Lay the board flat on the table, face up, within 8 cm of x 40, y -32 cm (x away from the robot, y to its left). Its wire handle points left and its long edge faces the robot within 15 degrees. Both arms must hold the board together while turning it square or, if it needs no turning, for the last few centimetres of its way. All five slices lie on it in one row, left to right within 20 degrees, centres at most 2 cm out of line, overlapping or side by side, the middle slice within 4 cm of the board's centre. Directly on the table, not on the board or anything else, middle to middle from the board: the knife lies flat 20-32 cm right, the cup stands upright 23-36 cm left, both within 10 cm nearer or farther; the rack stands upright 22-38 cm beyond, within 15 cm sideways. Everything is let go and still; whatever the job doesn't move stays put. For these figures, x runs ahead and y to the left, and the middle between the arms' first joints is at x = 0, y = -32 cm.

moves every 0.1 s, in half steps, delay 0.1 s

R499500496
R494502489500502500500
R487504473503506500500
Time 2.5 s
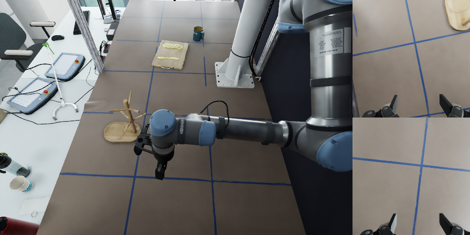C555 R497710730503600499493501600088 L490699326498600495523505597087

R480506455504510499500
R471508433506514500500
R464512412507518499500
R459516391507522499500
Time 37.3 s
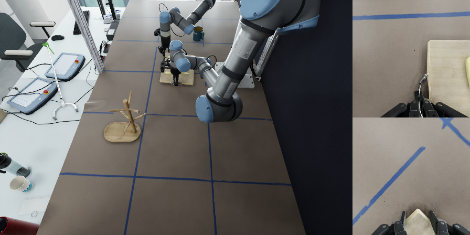C555 R481752584500600501576499565053 L502752496500600499507501600006

R502494476 L504498499
R502494476 L504498499
R502494476497496500490 L504498499
R502494479 L504496501
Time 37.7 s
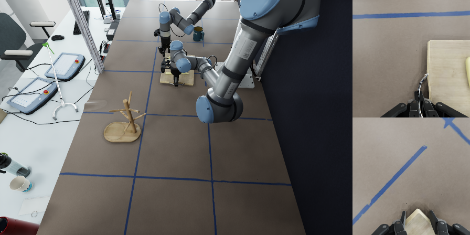C555 R481752583500600501575499566053 L502752495500600499506501600006

R502494479 L504496501503498500493
R502494479 L504498501
R503494477497496500490 L504498501
R504494479 L504498501
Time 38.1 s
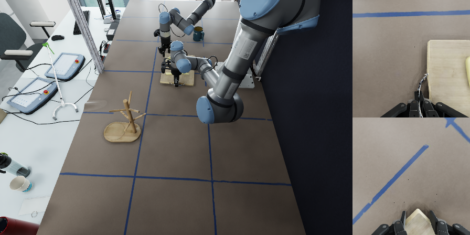C555 R481752582500600501575499566053 L503752495500600499506501600006

R503494480 L503498503
R504494482 L501496504
R503494483 L500496506
R504496484 L500496506
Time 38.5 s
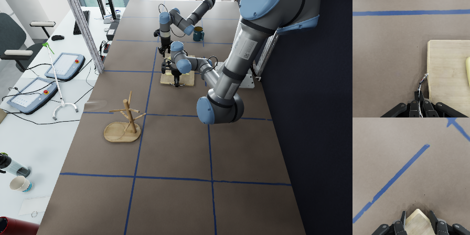C555 R481752582500600501574499567053 L503752494500600499505501600006

R504496484 L500496506
R504496484 L500496506
R503496486 L500496506
R503494486 L500496506
R503494486497498500522 L500496508501500501514
R503494486497498500522 L500496508501500501508
R503466486497498500522 L499472507501500501508
R503440486497498500522 L500446506501500501508
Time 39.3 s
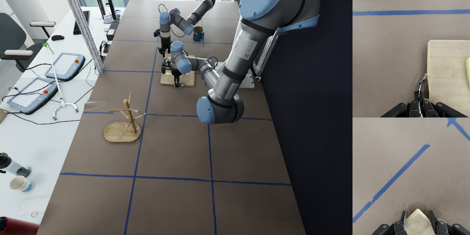C555 R481752582500600501574499567053 L503752494500600499505501600007

R503412486497498500521 L500422506501500501507
R499400499500500500505 L499412496
R499418501 L497428494
R499442501 L497450494
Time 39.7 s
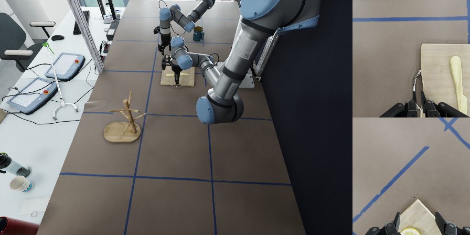C555 R481742580500600500574500568075 L503743496500600500505500600014

R499464501 L497472494
R497480500 L496486496
R497488500 L497494497
R499492499
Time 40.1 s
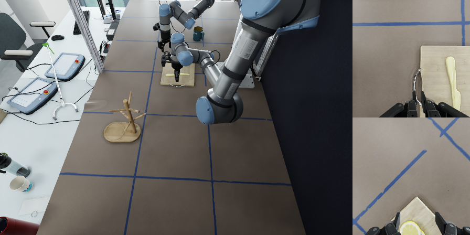C555 R481738580500600500574500567075 L503739496499600500505500600014

R499494499 L499504499
L500506500
L500506500
L500506500
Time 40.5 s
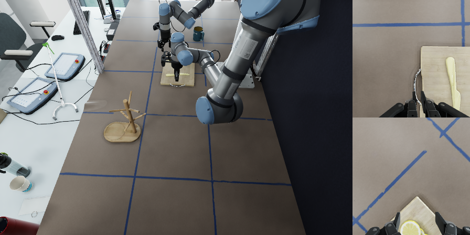C555 R481737580500600500574500567075 L503738495499600500505500600014

L500506500
hold
hold
hold
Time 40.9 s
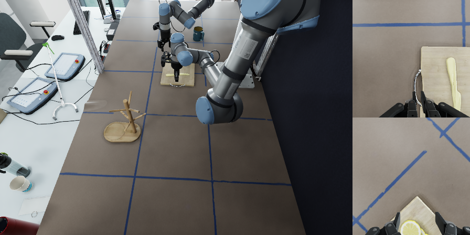C555 R481737580500600500574500567075 L503739495499600500505500600014

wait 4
L486488489
L449462457496502499500
L397420413493502499500
L342370358489504500500
L363384374492502500500
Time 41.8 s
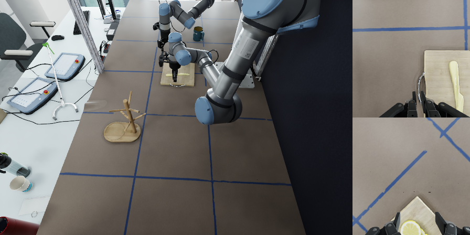C555 R481737580500600500574500568075 L496734489500600498506502600014

L339344335492502500500
L383378374
L365336333
L399370369
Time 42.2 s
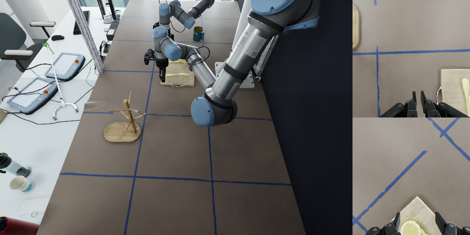C555 R481737580500600500574500568075 L478717472500600494507506600014

L385326330500500497500
L416364367
L410324336503498497500
L416298319507498499500
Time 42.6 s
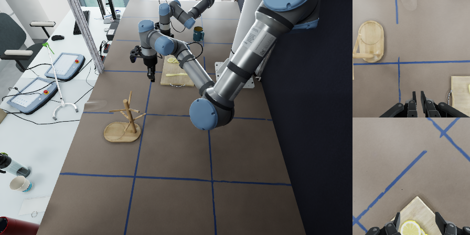C555 R481737580500600500574500568075 L466699454501600494507506600014

L436332350506498500500
L445322348510496501500
L461338364511496503500
L471366388508498503500
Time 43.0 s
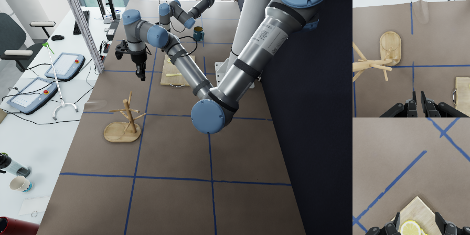C555 R481737580500600500574500568075 L457678435501600497506503600014

L482404419507498501500
L490442450
L494468472
L497482486
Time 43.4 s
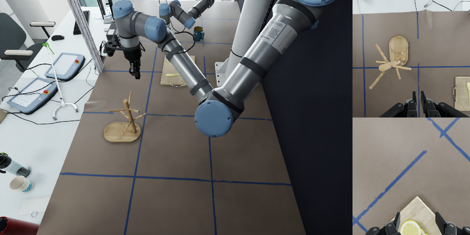C555 R481737580500600500574500568075 L455667426501600499505501600014

L499490493
L499494496
L499496499
hold
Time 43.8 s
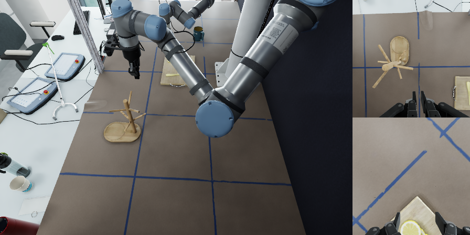C555 R481737580500600500574500568075 L455666425501600500505500600014

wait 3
L476514476
L430546415
L390576347
L386586323
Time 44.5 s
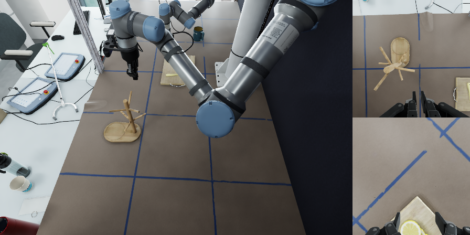C555 R481737580500600500574500568075 L452667422500600500505500600014

L412570351
L445548397
L471528439
L487516467
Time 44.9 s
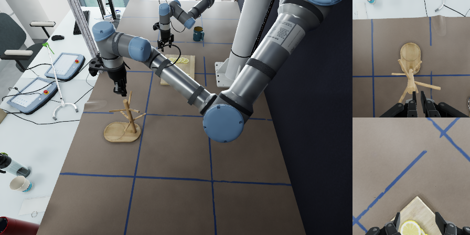C555 R481737580500600500574500568075 L440675404500600500505500600014

L494510483
L499506490
L500504494
hold
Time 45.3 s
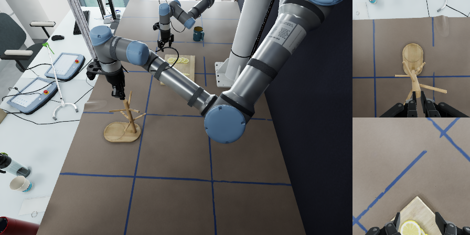C555 R481737580500600500574500568075 L439677401500600500505500600014

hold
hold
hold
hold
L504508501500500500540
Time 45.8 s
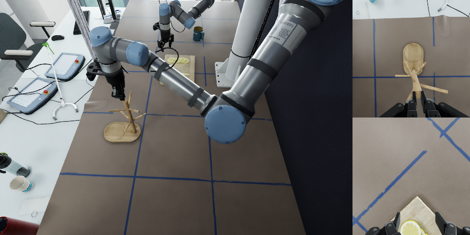C555 R481737580500600500574500568075 L439677401501600500505500600014

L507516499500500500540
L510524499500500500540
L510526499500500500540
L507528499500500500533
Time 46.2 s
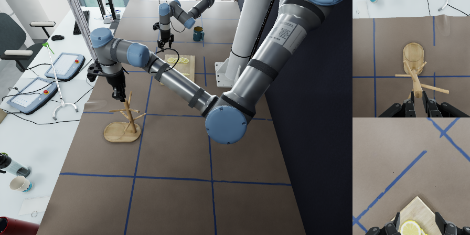C555 R481737580500600500574500568075 L440679401501600500505500600037

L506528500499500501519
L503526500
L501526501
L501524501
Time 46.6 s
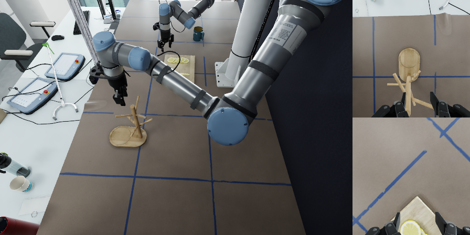C555 R481737580500600500574500568075 L440682400500600500505500600055

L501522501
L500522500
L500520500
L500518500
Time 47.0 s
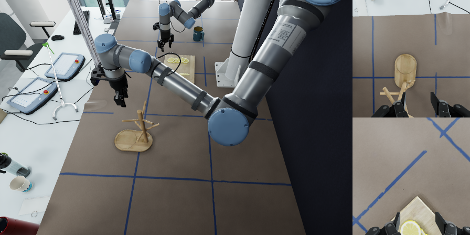C555 R481737580500600500574500568075 L441684400500600500505500600056

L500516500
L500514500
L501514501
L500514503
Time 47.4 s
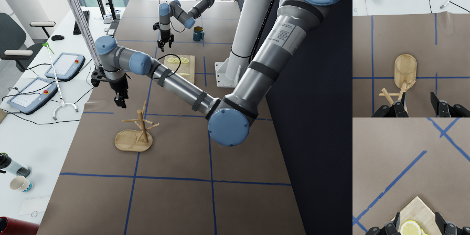C555 R481737580500600500574500568075 L441685400500600500505500600056

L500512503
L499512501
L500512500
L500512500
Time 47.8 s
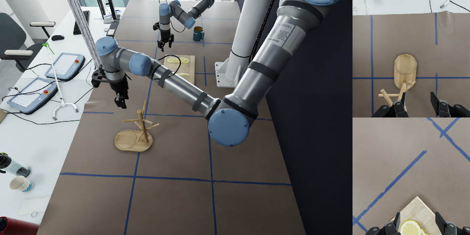C555 R481737580500600500574500568075 L440686401500600500505500600056

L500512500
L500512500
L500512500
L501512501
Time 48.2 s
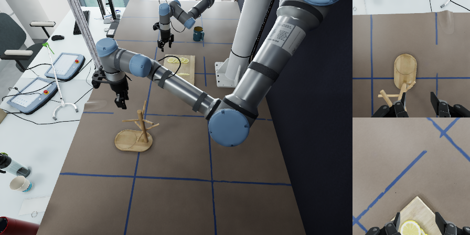C555 R481737580500600500574500568075 L440687400500600500505500600056

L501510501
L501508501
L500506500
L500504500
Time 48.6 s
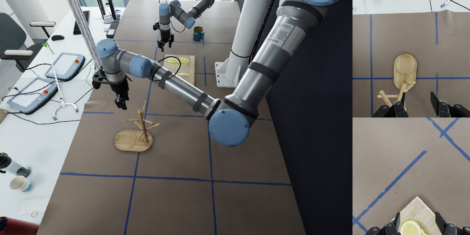C555 R481737580500600500574500568075 L441688401500600500505500600056

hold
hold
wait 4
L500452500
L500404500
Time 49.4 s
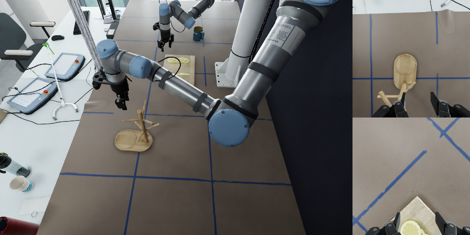C555 R481737580500600500574500568075 L441689400500600499505501600056

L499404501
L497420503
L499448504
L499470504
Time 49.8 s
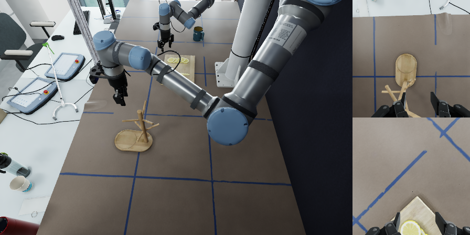C555 R481737580500600500574500568075 L441680400500600499505501600056

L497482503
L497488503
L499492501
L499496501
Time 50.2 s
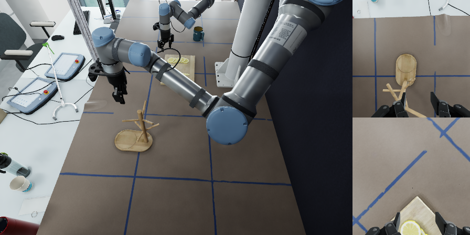C555 R481737580500600500574500568075 L441677400500600499505501600056

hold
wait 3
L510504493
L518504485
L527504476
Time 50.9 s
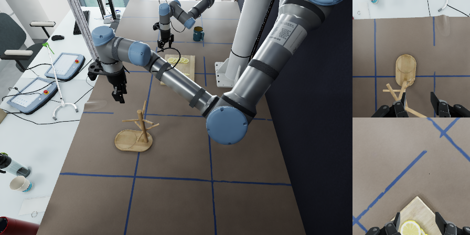C555 R481737580500600500574500568075 L441677401500600500505500600056

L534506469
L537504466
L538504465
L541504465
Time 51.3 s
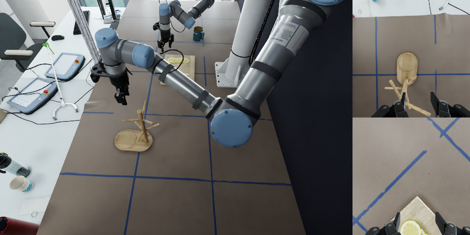C555 R481737580500600500574500568075 L445677397500600500505500600056

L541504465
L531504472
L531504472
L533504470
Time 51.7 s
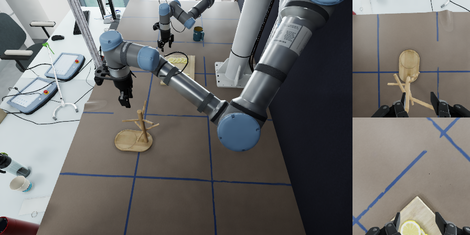C555 R481737580500600500574500568075 L449677394500600500505500600056

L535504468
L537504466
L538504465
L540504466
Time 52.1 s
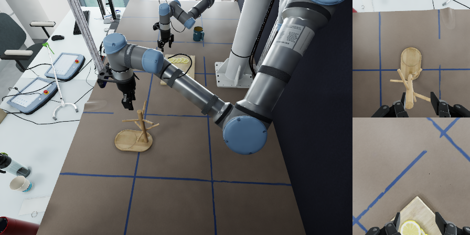C555 R481737580500600500574500568075 L452677391500600500505500600056

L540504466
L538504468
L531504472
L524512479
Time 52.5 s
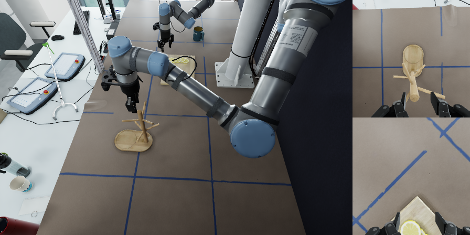C555 R481737580500600500574500568075 L456678387500600500505501600056

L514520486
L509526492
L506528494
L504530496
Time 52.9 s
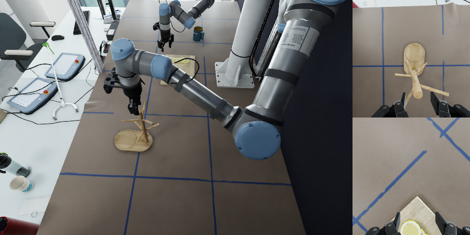C555 R481737580500600500574500568075 L458679385499600500505500600056

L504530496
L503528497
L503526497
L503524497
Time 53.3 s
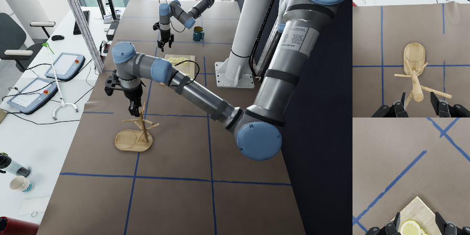C555 R481737580500600500574500568075 L458682385499600500505500600056

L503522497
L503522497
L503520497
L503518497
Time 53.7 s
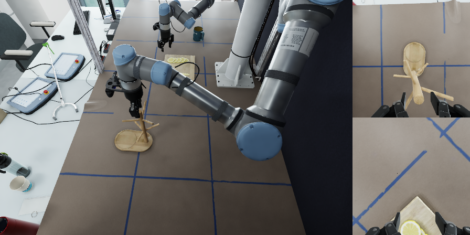C555 R481737580500600500574500568075 L458684385499600500505500600056

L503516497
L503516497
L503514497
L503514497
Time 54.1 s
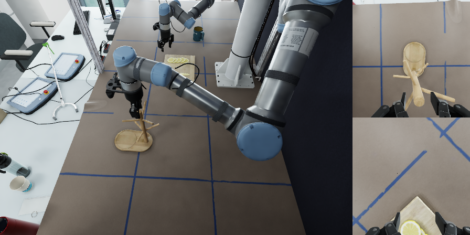C555 R481737580500600500574500568075 L458686386499600500505500600056

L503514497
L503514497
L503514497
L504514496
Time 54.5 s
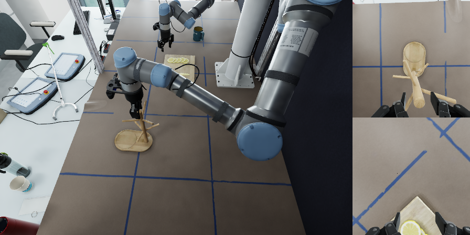C555 R481737580500600500574500568075 L458686386499600500505500600056

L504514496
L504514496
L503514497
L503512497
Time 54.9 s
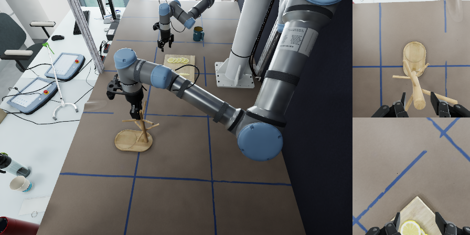C555 R481737580500600500574500568075 L459688385499600500505500600056

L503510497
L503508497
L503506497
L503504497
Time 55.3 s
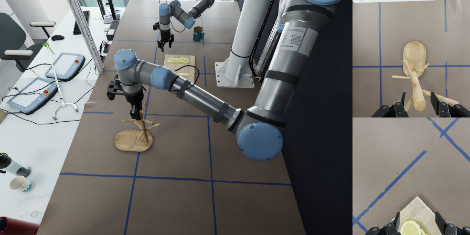C555 R481737580500600500574500568075 L459688385500600500505500600056

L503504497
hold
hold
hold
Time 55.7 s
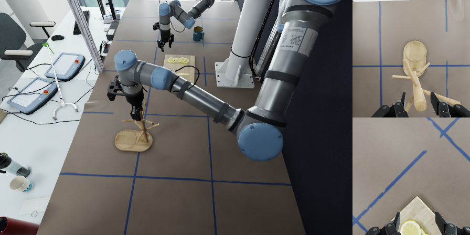C555 R481737580500600500574500568075 L459689385500600499505501600056

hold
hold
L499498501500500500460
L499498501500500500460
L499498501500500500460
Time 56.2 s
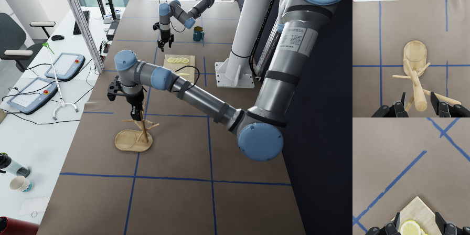C555 R481737580500600500574500568075 L459689385500600499505501600056

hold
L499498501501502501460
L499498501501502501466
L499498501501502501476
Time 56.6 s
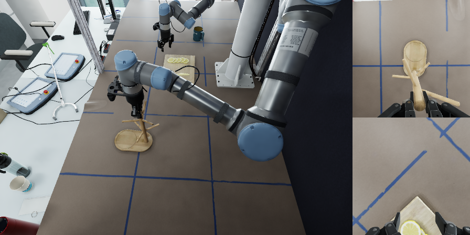C555 R481737580500600500574500568075 L459689385500600499505501600024

L500498500500500500476
L499500499500500500476
L500500497
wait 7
L500456500
L500414500
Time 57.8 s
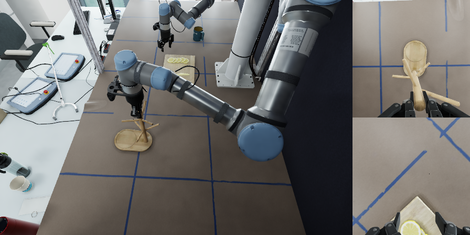C555 R481737580500600500574500568075 L459689385500600500505500600023

L500370503
L499342507
L500328506
L500322506
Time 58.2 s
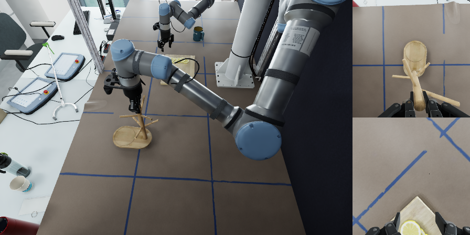C555 R481737580500600500574500568075 L459674385500600499505501600023

L501362504
L501404504
L500444503
L500472503
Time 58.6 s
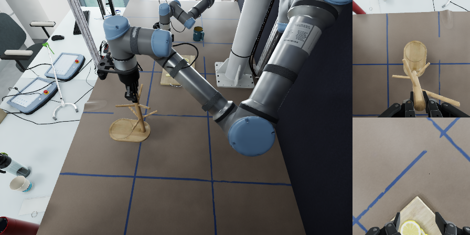C555 R481737580500600500574500568075 L459659385500600499505501600023

L499486504
L499492504
L499498504
hold
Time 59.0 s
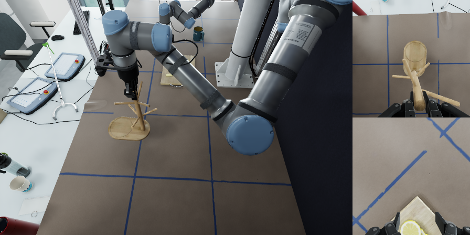C555 R481737580500600500574500568075 L459656385500600500505500600023

L500504500
L500504500
L500504500
L501506499
L501506499
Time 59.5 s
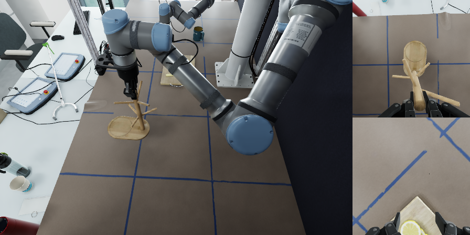C555 R481737580500600500574500568075 L459656385499600500505500600023

L501504499
hold
hold
hold
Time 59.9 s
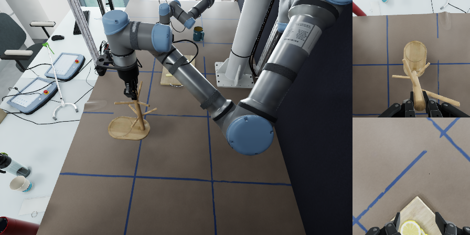C555 R481737580500600500574500568075 L459656385500600500505500600023

hold
L489504511
L457514548499500499490
L412530610496500499490
L368548690493502499490
L383544672
L366558743494502500490
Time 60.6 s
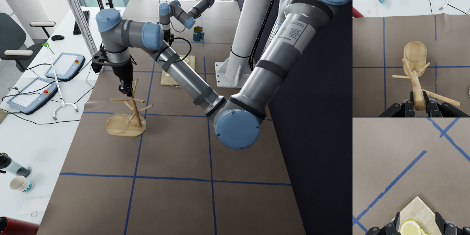C555 R481737580500600500574500568075 L448661399501600498505502600023

L402544691
L391560771
L421546716
L420562802
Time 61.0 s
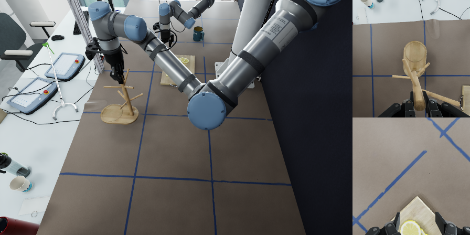C555 R481737580500600500574500568075 L436667421501600496506504600023

L444548739
L453560822
L471544752
L489550824503500503490
